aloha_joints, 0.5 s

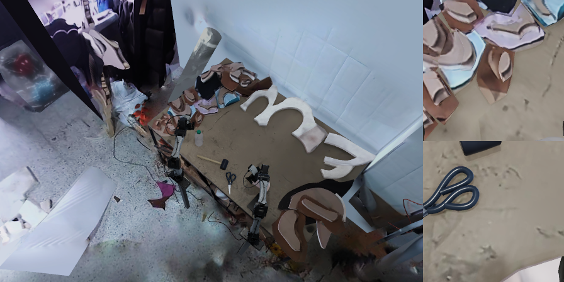R joints 29 117 113 -62 -34 -51, 369 -85 197, 2 65 -76, 100 -4 -1, 98. L joints 29 82 87 -42 2 0, 366 600 310, 71 37 -60, 47 -88 2, 97. Camera -509 -392 2525, 35 29 -89, 64 -77 0
[0.511, 1.439, 1.516, -0.725, 0.027, 0.001, 0.99, 0.510, 2.045, 1.981, -1.085, -0.596, -0.888, 0.99]

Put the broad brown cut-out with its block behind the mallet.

[0.517, 1.724, 1.689, -0.849, -0.007, -0.038, 1.00, 0.510, 2.045, 1.981, -1.085, -0.596, -0.888, 1.00]
